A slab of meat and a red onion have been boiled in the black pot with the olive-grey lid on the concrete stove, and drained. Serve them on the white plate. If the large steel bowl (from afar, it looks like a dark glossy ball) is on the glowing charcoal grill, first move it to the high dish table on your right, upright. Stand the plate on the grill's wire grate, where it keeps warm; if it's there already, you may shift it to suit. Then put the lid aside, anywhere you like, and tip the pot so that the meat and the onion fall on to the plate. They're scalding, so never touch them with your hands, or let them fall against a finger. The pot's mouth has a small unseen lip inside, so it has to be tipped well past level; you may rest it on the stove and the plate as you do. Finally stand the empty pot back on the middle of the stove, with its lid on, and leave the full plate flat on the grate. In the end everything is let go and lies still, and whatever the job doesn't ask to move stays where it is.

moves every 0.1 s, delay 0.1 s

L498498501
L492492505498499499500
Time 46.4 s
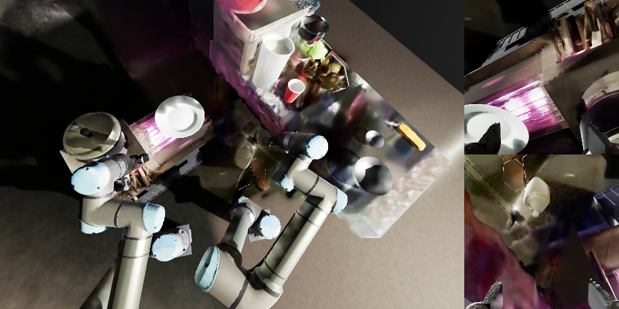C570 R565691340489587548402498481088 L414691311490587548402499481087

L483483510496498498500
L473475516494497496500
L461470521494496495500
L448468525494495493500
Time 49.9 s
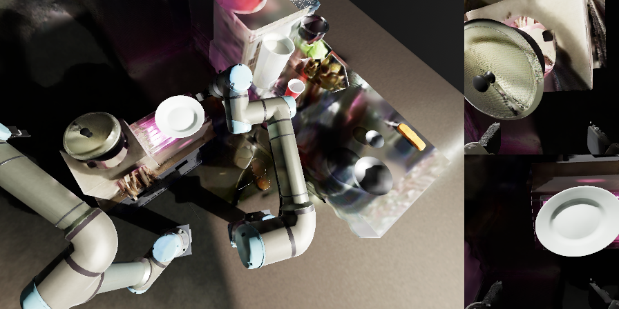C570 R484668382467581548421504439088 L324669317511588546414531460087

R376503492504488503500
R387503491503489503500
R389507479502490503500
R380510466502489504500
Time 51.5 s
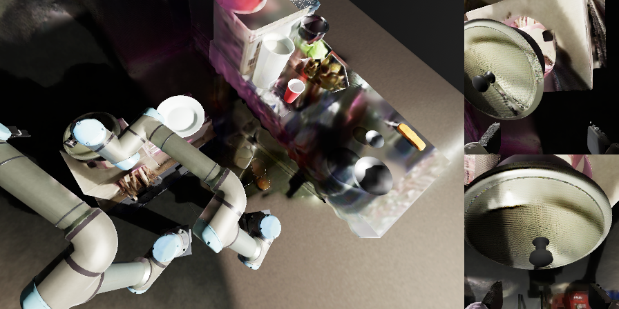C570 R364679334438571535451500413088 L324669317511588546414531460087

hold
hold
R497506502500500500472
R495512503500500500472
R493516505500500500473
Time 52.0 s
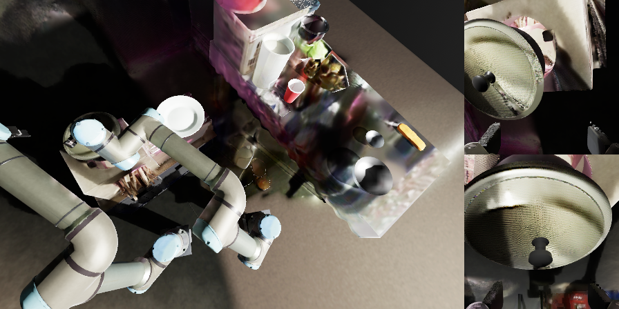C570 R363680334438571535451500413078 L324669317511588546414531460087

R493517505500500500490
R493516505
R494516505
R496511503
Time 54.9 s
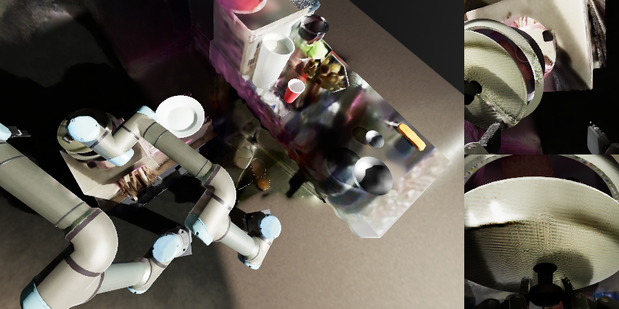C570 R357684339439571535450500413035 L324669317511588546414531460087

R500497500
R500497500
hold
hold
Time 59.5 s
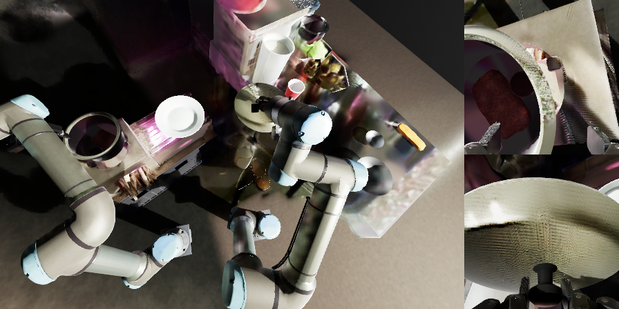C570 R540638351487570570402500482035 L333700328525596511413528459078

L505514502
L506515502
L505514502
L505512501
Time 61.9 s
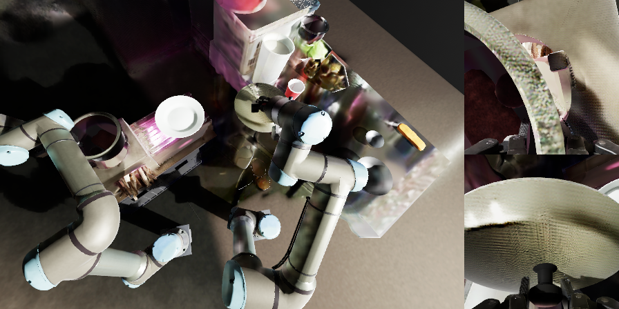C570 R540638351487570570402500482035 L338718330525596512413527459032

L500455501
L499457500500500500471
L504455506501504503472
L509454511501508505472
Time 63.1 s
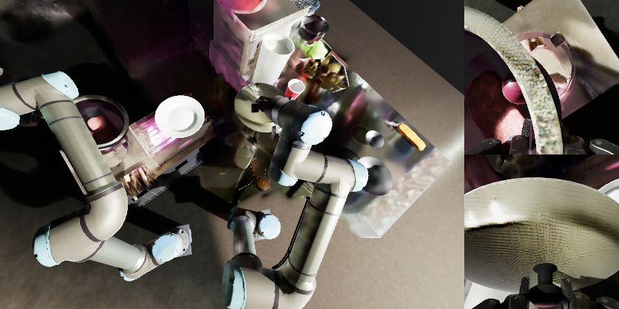C570 R540638351487570570402500482035 L350684345505600505400505497028

L520475522501519510490
L520478523501519510490
L520478524501518511490
L520478523501518511490
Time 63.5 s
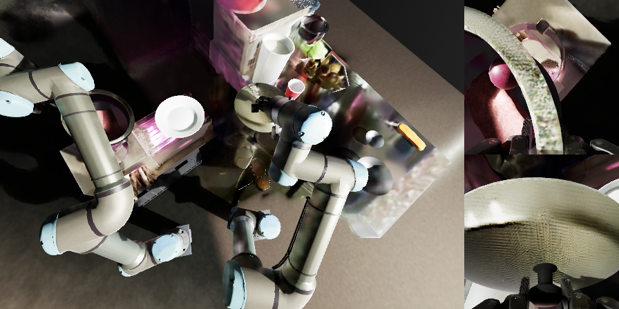C570 R540638351487570570402500482035 L357676353494600506402493521027

L519477523501518511490
L519478523501519511490
L512485515501512507490
L506493506500505503490
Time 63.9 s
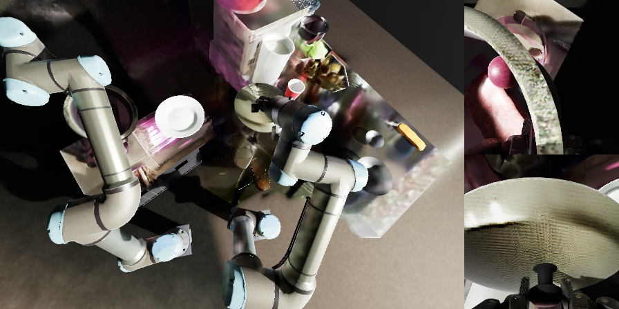C570 R540638351487570570402500482035 L364669362483598509411480542027

L500498500
hold
hold
hold
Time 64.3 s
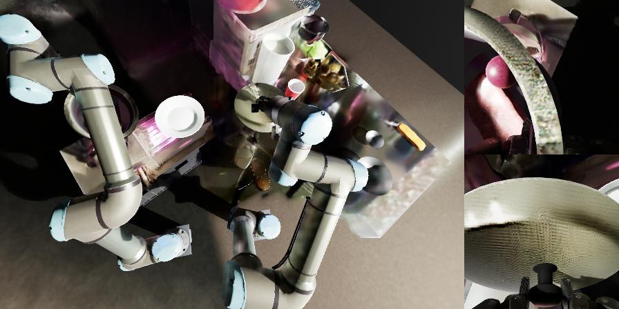C570 R540638351487570570402500482035 L365668362482598509412480544027

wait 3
L500500504501501501490
L503504517502503503490
L507509535504506506490
L513515553506508509490
L519521567507510512490
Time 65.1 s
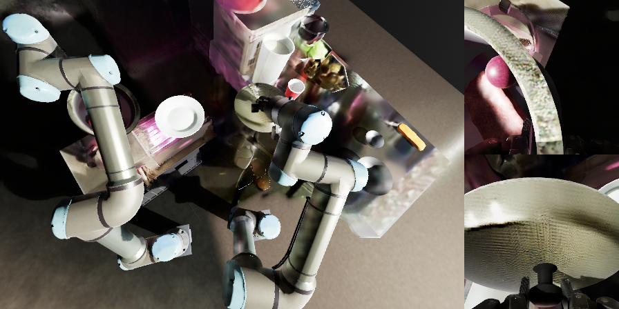C570 R540638351487570570402500482035 L366669370477596514416473547027

L527524576508512514490
L536525582510513515490
L544525582511513515490
L551524579512512515490
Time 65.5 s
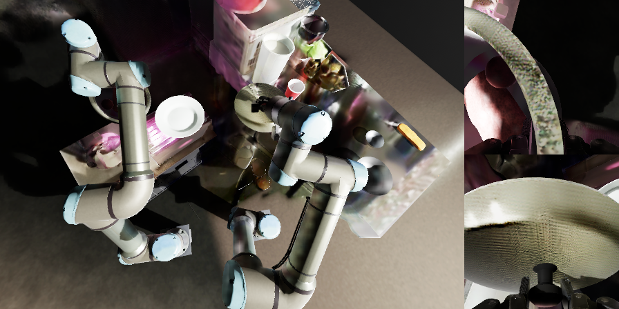C570 R540638351487570570402500482035 L375677398464589529429454554027

L556523572512512514490
L559522563512511513490
L558520553511510512490
L555517543510507511490
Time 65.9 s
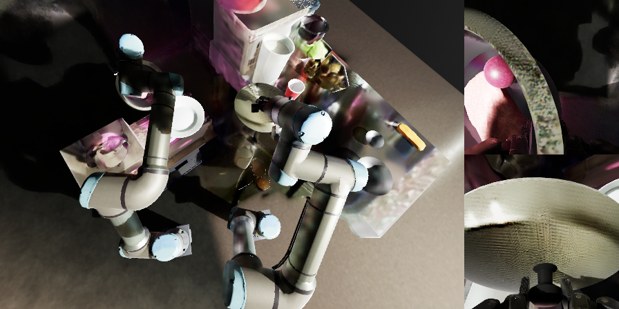C570 R540638351487570570402500482035 L395684423455576547447435554027

L547514532509506509490
L537511522507504506490
L522507512504503504490
L510504506
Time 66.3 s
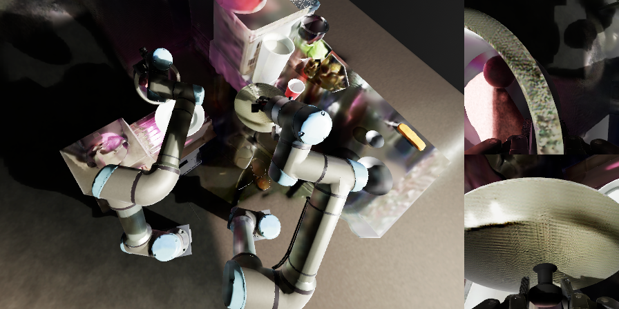C570 R540638351487570570402500482035 L411689435452566558458425550027

L502502502
hold
hold
hold
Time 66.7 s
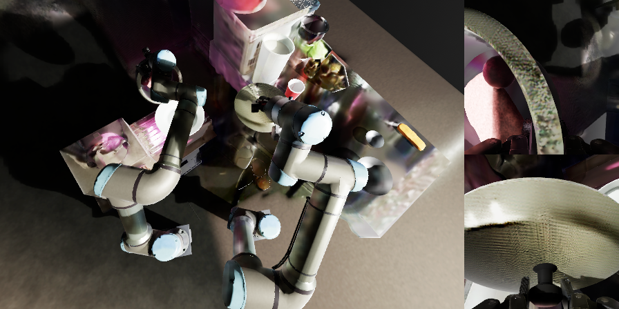C570 R540638351487570570402500482035 L412689436452565559459424550027

L504499496505500503490
L507497491509500507490
L510495487511500509490
L509491487512500510490
L510493487512500509490
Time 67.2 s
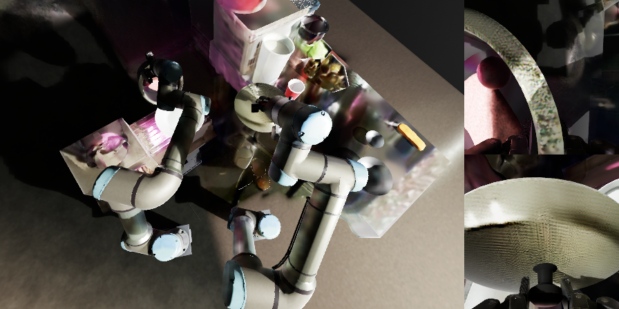C570 R540638351487570570402500482035 L415689433447554565466416542027

L510494487512500509490
L508493487512500509490
L509494487512500509490
L508494488511500509490
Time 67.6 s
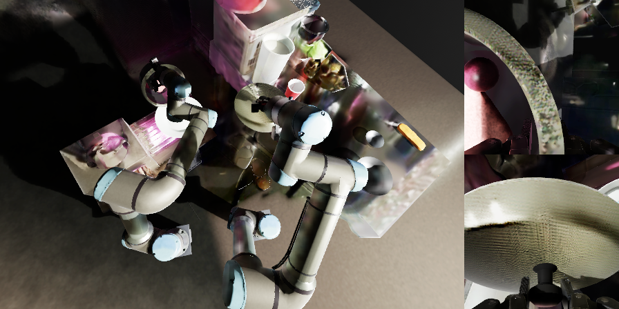C570 R540638351487570570402500482035 L418687429441537572476407529027

L509494488510500508490
L509496488510500508490
L511498487510500508490
L508498490508500506490
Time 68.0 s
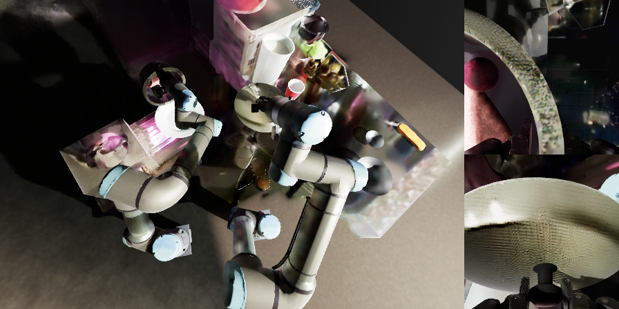C570 R540638351487570570402500482035 L421685424438521576486402516027

L508499490507500506490
L508499490507500506490
L511500487508500508490
L510500488508500507490
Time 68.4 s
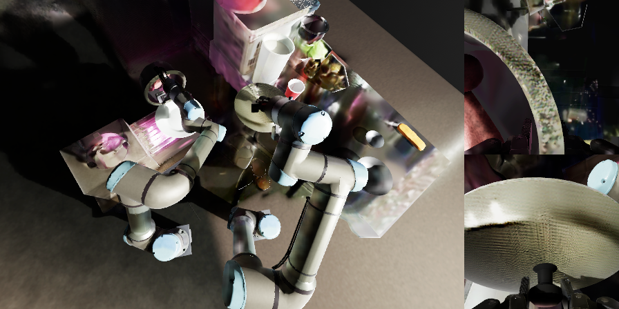C570 R540638351487570570402500482035 L424684420437508577495400506027

L511502488508500507490
L510502488508500506490
L511502488507500506490
L511502488507500506490
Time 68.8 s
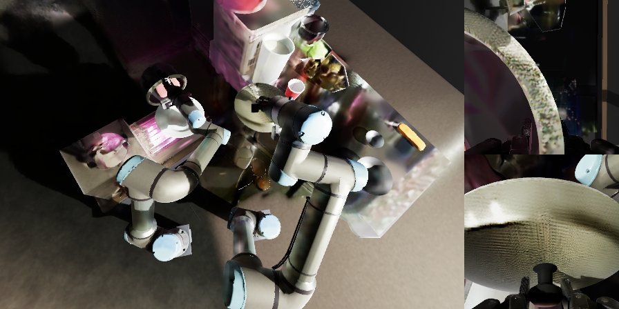C570 R540638351487570570402500482035 L428684416436495577503400496027

L509501492505500505490
L508502491506500505490
L509502491506500505490
L511504488507500506490
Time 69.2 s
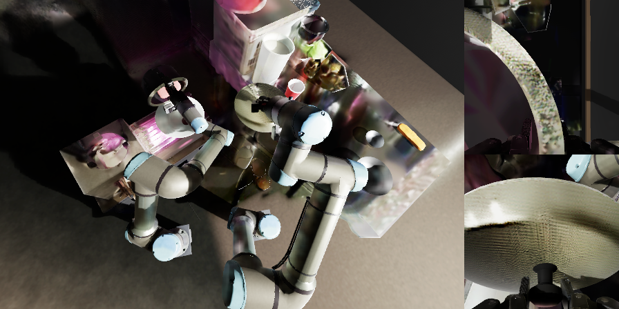C570 R540638351487570570402500482035 L431684412437485576510401488028

L512504489507501506490
L510503490506501505490
L511503490506501505490
L511503489506500506490
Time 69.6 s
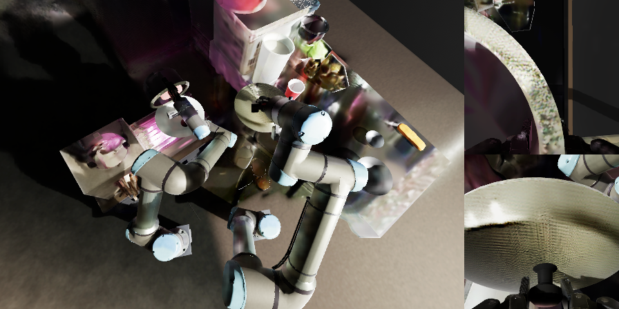C570 R540638351487570570402500482035 L434685408438474574516403480028

L512504488507500506490
L512504489507500506490
L512504489506501506490
L512504489506501507490
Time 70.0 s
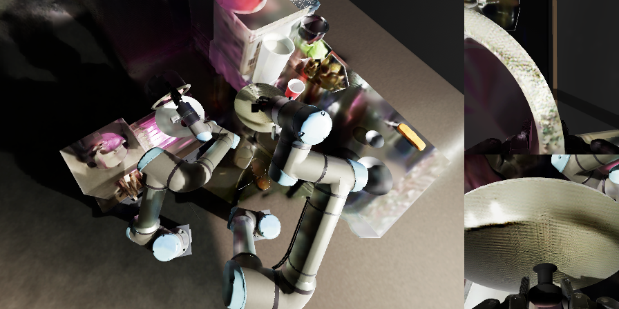C570 R540638351487570570402500482035 L438687403440464571523407472028

L512504489506501506490
L512505489507500506490
L512505489507500506490
L512505488507500507490
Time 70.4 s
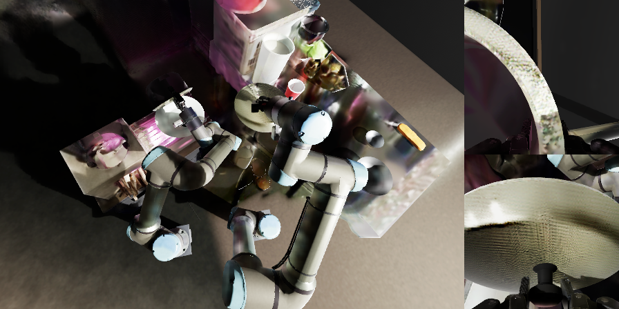C570 R540638351487570570402500482035 L442688399443454568529411464028

L509503493504501505490
L509503493504501504490
L509505492504501504490
L511506489506500506490
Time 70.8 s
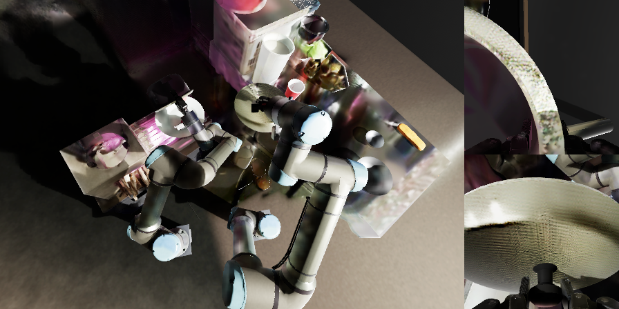C570 R540638351487570570402500482035 L445690396446447565533415458028

L511506490505500506490
L510505491505500505490
L510505492504501504490
L507504494503500504490
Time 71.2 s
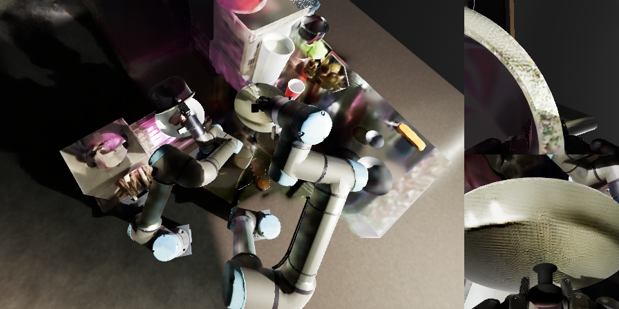C570 R540638351487570570402500482035 L448692392449439561538421453028

L507504495503500504490
L506503495503500503490
L507503495503501503490
L506503495502501503490
